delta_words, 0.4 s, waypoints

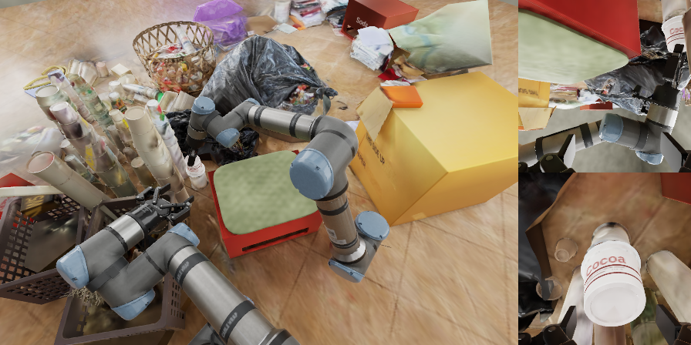R -309 818 675, -37 93 0, 1 0 -100, 83. L -238 610 374, 46 34 82, -87 0 49, 88. Camera 1016, -1 81 59, 100 1 0

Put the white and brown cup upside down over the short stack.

R right 49 up 115 away 4 tipaway 0 close 1
